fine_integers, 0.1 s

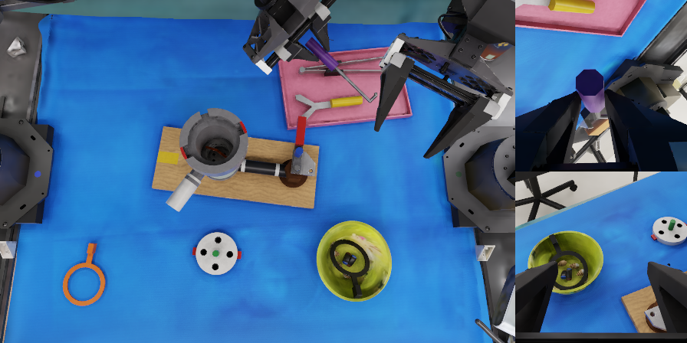R 13 -199 247, -81 46 -38, 50 87 -1, 66. L 170 -102 180, -9 -63 -77, 57 -67 48, 15. Camera -129 7 668, 21 -3 -98, 1 -100 3
1275,-19871,24691,-5099,-19049,-3348,6598,16976,-10197,18006,23883,7046,-3716,1547

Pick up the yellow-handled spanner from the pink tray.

1286,-19853,24707,-5099,-19047,-3332,6720,17344,-10515,15319,23391,9419,-4118,0
